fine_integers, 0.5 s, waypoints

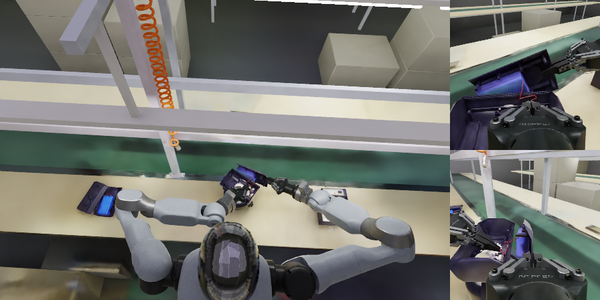R 490 -180 200, 51 77 -37, 83 -55 0, 5. L 454 -104 179, 69 -54 -48, -62 -79 0, 3. Camera -87 14 1412, 52 1 -86, 5 -100 2
49021,-18027,19955,-19721,-10554,-13291,500,45448,-10352,17893,23133,-8013,13779,289

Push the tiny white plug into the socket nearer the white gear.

49019,-18029,19946,-19710,-10555,-13306,0,45255,-10537,16876,23118,-8002,13785,0
